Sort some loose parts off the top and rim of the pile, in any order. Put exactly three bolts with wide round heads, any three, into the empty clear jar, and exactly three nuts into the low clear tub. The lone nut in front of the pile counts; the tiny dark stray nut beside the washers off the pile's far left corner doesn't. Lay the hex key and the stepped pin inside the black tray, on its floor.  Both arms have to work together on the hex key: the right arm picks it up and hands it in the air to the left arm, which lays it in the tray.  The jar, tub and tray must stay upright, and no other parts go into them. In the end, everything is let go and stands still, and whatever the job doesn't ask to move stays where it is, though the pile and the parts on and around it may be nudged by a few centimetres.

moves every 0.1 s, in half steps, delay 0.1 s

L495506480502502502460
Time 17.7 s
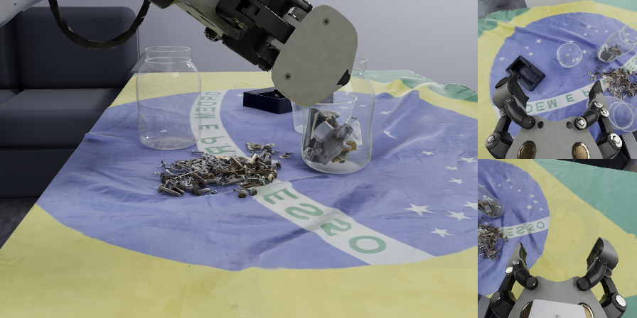C517 R514522361577559524530500405121e394513360 L503512534582555483481499402121e389510512

L490512459502502502460
L489518437506510508460
L487522429509516516460e489498512
L489516435511514515460e493496524
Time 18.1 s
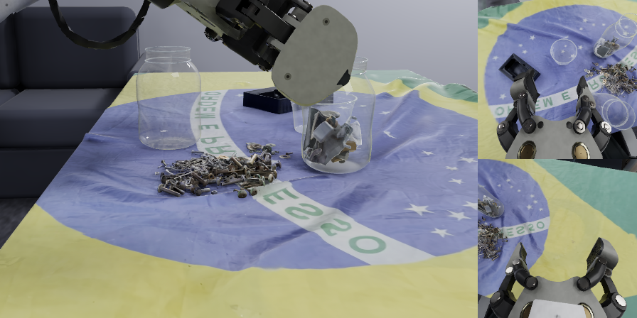C517 R514522361577559524530500405121e394513360 L502515525578560482477501403068e387511509

L489518437511516515460
L487522431511518517466
L491516434511516515480
L493516434511516515493e510494535
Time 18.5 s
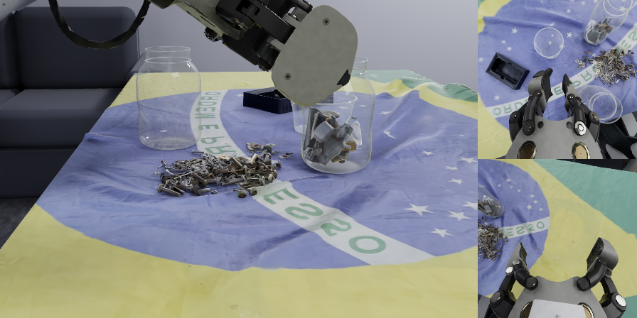C517 R514522361577559524530500405121e394513360 L499520512568570479466505406015e387510512

L491518432511516515500e516492545
L489520437513516515500
L487522435513516515500
L487524433511518517500e533492528
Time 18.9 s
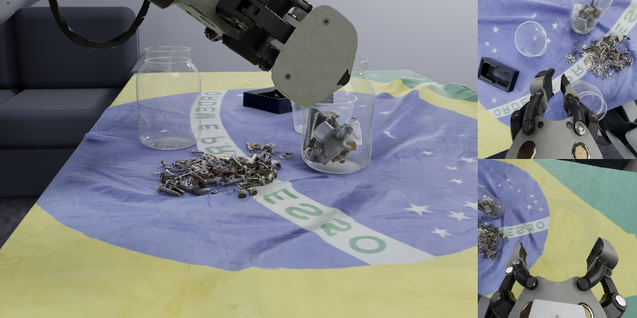C517 R514522361577559524530500405121e394513360 L497524499558579479456508411011e391509518

L489524433509516516500e538482552
L487528443513516515500
L483530439513518515500
L483530443513518517500e567454573
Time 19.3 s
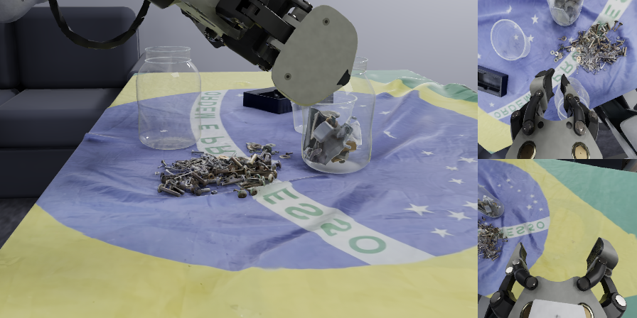C517 R514522361577559524530500405121e394513360 L494529485546586479446508416011e399505526

L482532447515518517500e573450562
L482534449515518515500
L480534449513516515500
L478536453513516515500e568462511
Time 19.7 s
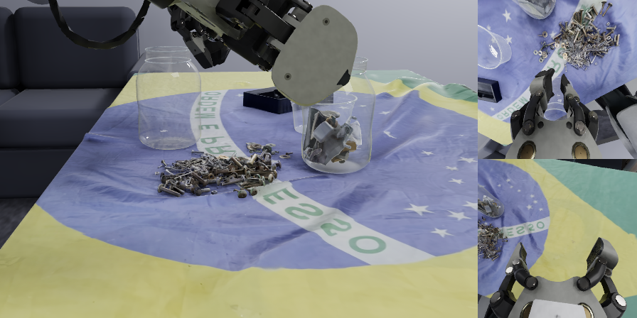C517 R514522361577559524530500405121e394513360 L489536473532593482435508424011e413497535

L476540455513518515500
L478540457513516515500
L474542455511514517500e559474479
L474546457513516515500e555476473
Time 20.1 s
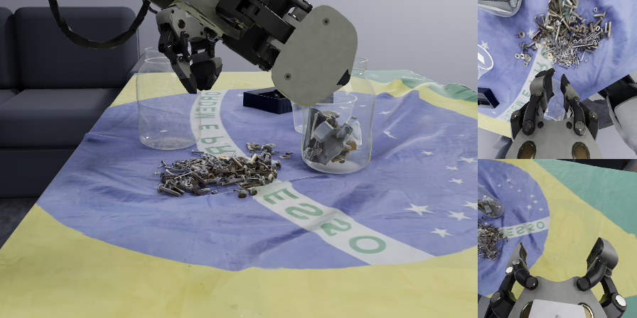C517 R514522361577559524530500405121e394513360 L484544463520597487427506432011e424492533

L476544463513516515500
L476544465511514515500
L477542473509512512500
L479538479510512510500e531484475
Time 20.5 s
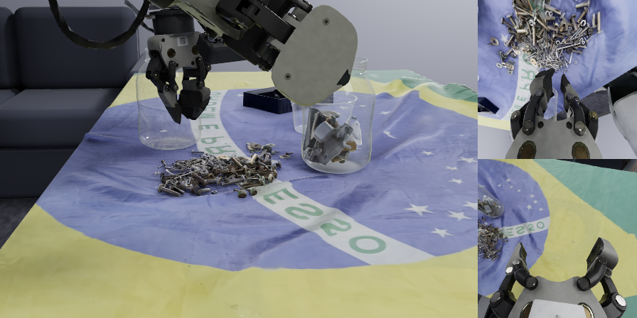C517 R514522361577559524530500405121e394513360 L479553456508599494420503440011e433489527

L483530483508510508500e533478482
L494516492506506504500
L496516496
L494518496502502502500e518482497
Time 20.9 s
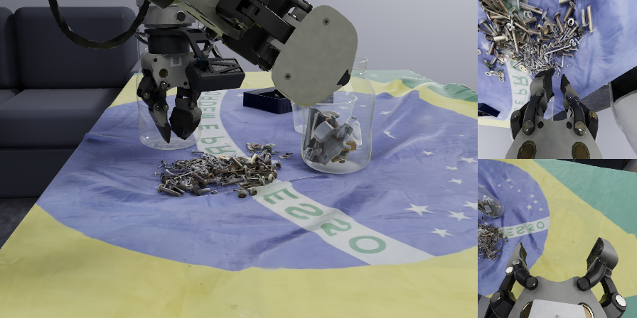C517 R514522361577559524530500405121e394513360 L476558453503600497417501445011e437487523

L492520496e524476497
L500514502
L498512500502502502500
L496512496e516482493
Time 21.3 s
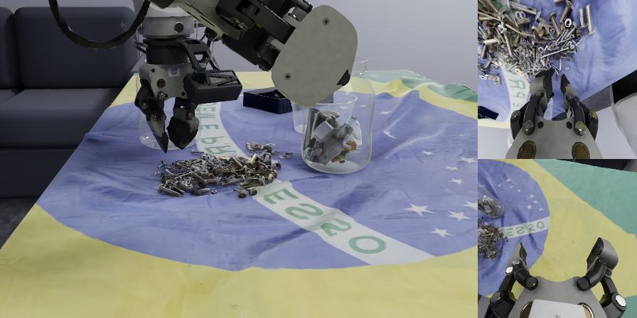C517 R514522361577559524530500405121e394513360 L475562452501600498416500446011e440484522

L496514496e520478495
L500510502504502500500
L500506502
hold
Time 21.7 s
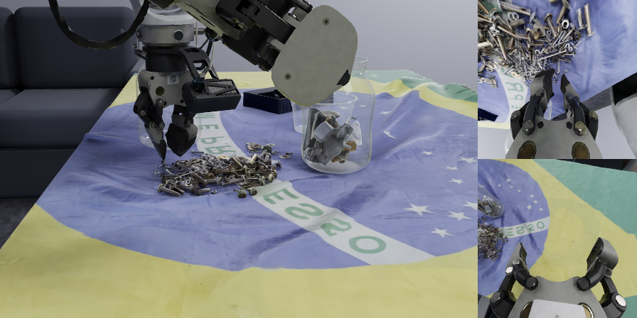C517 R514522361577559524530500405121e394513360 L474564451500600499416500446011e442482521

hold
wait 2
L500512496
L502522490
L500524492
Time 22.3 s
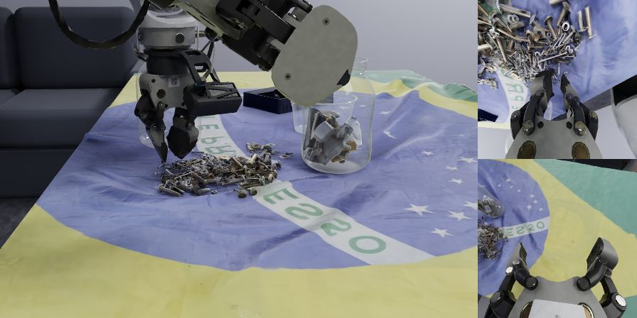C517 R514522361577559524530500405121e394513360 L475565451500600499416500446011e442482521

L498518498e510488494
L498514502e514482499
L504508504
L502506502
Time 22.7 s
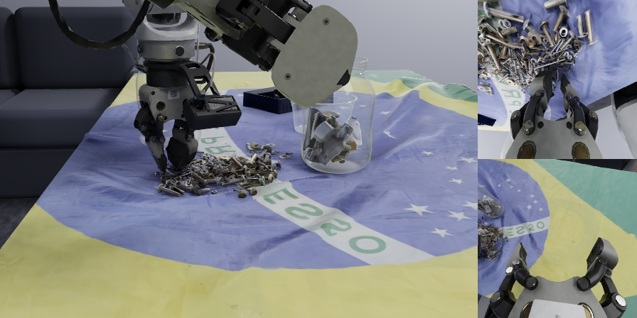C517 R514522361577559524530500405121e394513360 L475569450500600499415499447011e444481519

L500506500
L500506500
L498506500e510486498
L498506502e510486500
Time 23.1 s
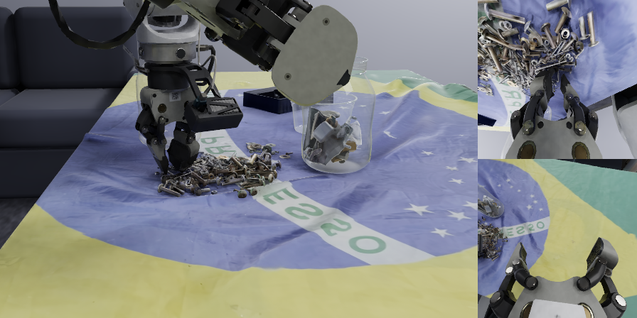C517 R514522361577559524530500405121e394513360 L475569450500600499416499446011e444480518

L502504506
L500504504502500498489
L500504504502500498489
hold
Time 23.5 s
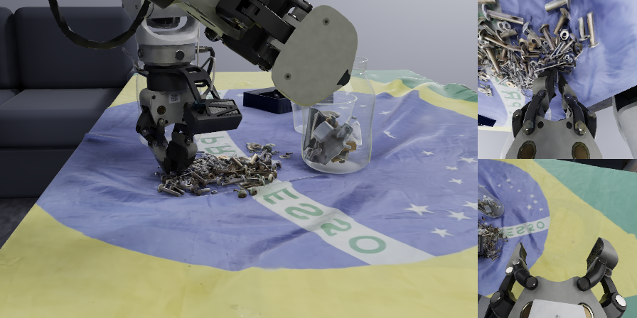C517 R514522361577559524530500405121e394513360 L475570450501600499415500447002e446479518

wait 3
L498488502
L498476502
L504458500
L506444498
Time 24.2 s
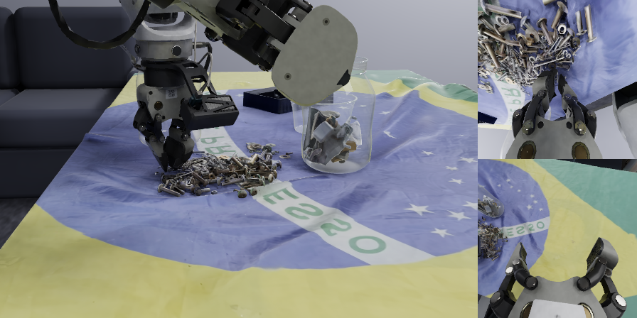C517 R514522361577559524530500405121e394513360 L474567451500600500415500447002e446478519

L506460496e514472511
L506484494e510482502
L504498500
hold
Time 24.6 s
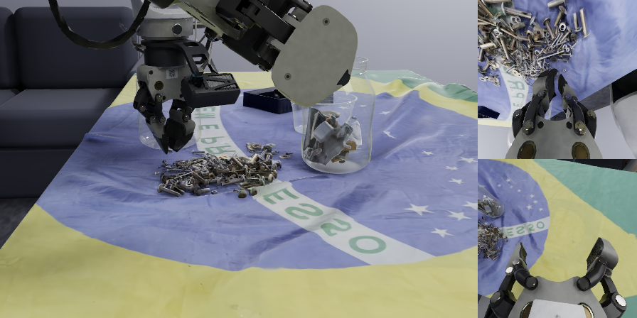C517 R514522361577559524530500405121e394513360 L474562450501600500415500447002e448474521

L502498498
L502496498
L502496498
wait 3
L514486509498498500499
L525472521498496498499
L542468538496486492499
L546468546494478490499
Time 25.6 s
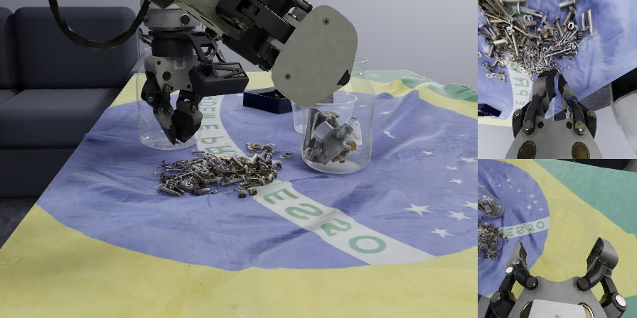C517 R514522361577559524530500405121e394513360 L478558453502600498417501444002e448472524

L538476542496478492499e498470540
L536478544494478490499e496470540
L539478554497478488499
L534484554496480492499
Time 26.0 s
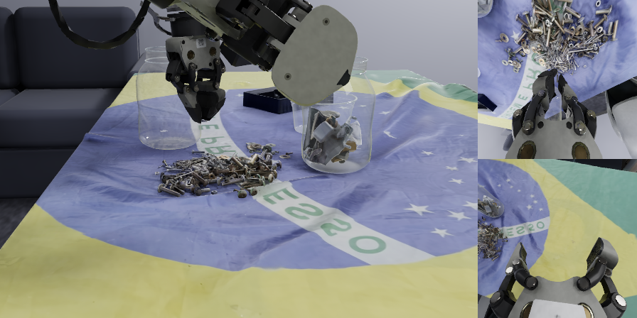C517 R514522361577559524530500405121e394513360 L487553462510599495428504431002e446467532

L534482548494480490499
L535482556495476488499
L530488551496480492499
L528490551496480492499
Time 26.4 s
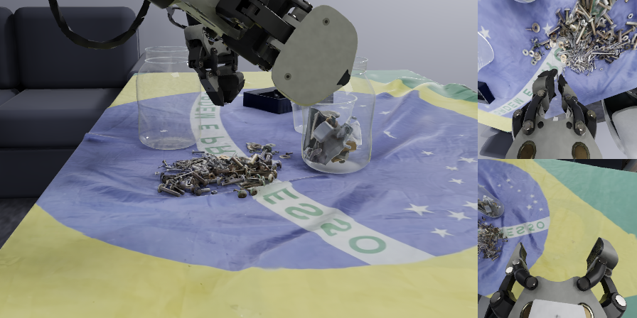C517 R514522361577559524530500405121e394513360 L493549471518598494439507421002e443465540

L529488557494476490499
L525490555494478492499
L523492555494478490499
L525494561494476490499
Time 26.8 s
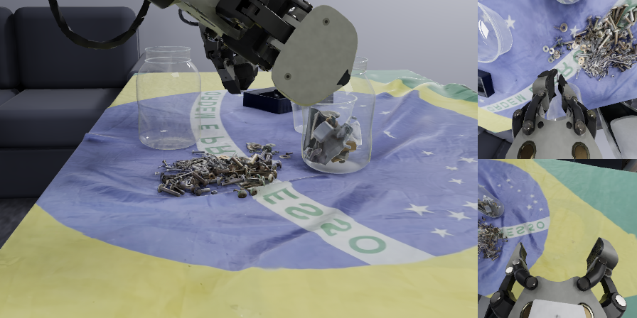C517 R514522361577559524530500405121e394513360 L500546483527596494454508412002e437464547

L521496557496480492499
L521496557496480492499
L523496563494476490499
L519498561494478490499e465510522
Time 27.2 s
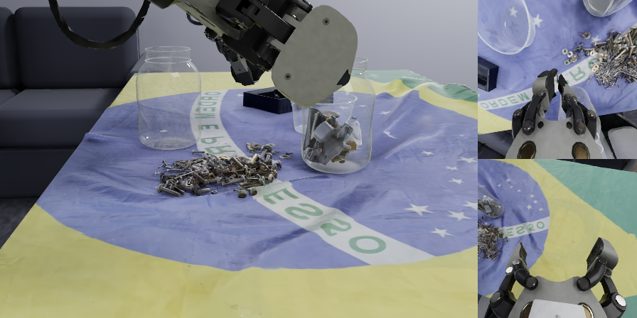C517 R514522361577559524530500405121e394513360 L506545495535594496469507405002e431464552

L517500561494478492499e465512520
L519502565494476490499
L517502561496478492499
L515506563496478492499
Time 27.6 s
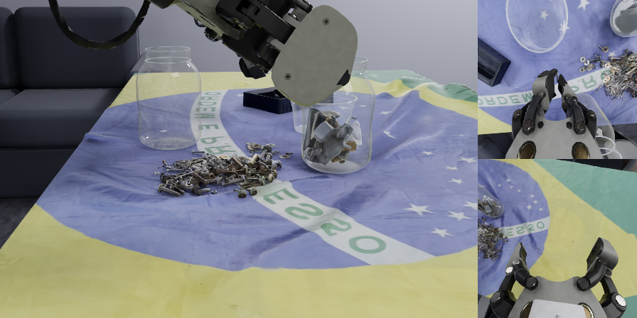C517 R514522361577559524530500405121e394513360 L510544507542591498485505401002e425465557

L519504567494476490499
L513506565496478492499
L515508565496478492499
L517510569494476490499
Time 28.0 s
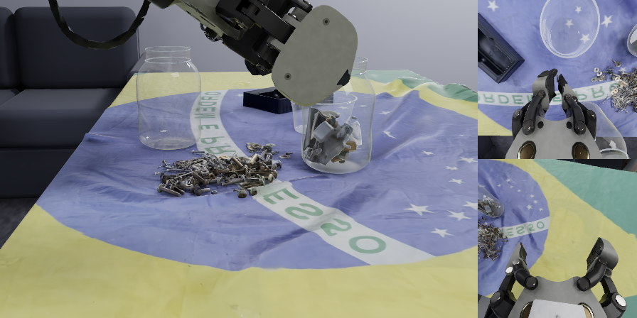C517 R514522361577559524530500405121e394513360 L514544519549587502501502400002e420465559

L513508565496478492499
L513510563496478492499
L517512567494476490499e478522499
L511514565496478492499e480522499
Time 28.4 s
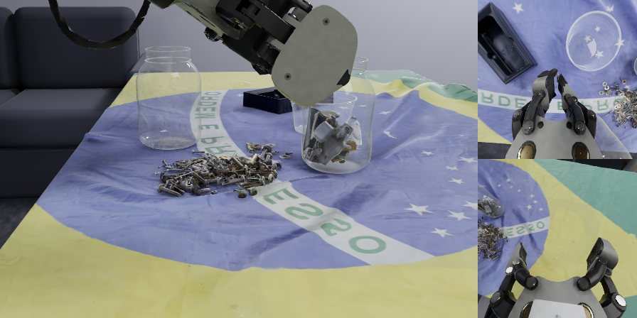C517 R514522361577559524530500405121e394513360 L518545532555583507517497402002e417467560

L513516561496478492499
L517516563494476490499
L513516561494478492499
L513520559494478492499
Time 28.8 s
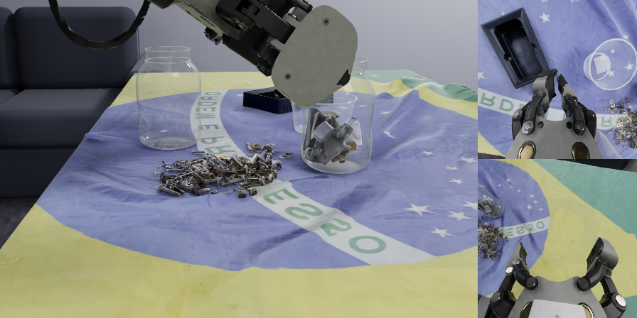C517 R514522361577559524530500405121e394513360 L522547545559579514533492406002e414470560

L519520561494476490499
L515520555496480492499
L517522555496480492499
L523526559494476490499
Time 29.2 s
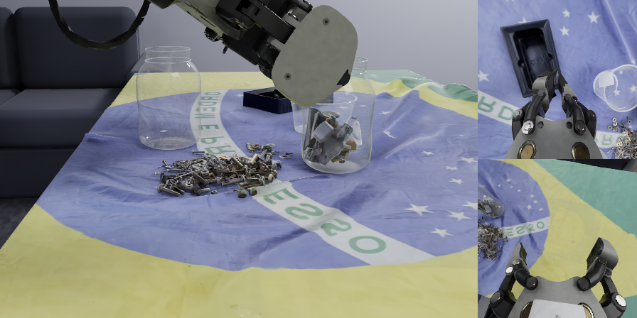C517 R514522361577559524530500405121e394513360 L525550556562576520545487412002e414473558

L520524553494478492499
L520526545494480494499
L522526541494482492499e522530465
L522522535496484492499e522528467
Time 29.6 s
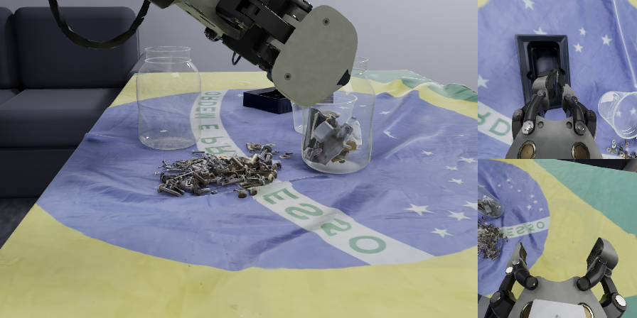C517 R514522361577559524530500405121e394513360 L531555567563572527558479421002e418478553

L515522529496486496499
L507512516498492498499
L509508512
L512512511500496498499
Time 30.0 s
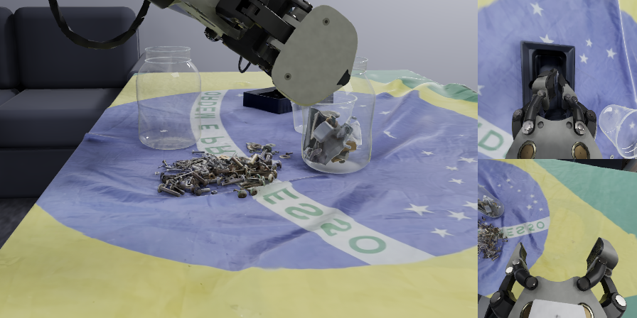C517 R514522361577559524530500405121e394513360 L534558572563571531563476426002e421482548

L512512509
L510510506
L508510508500498500499
L506512508
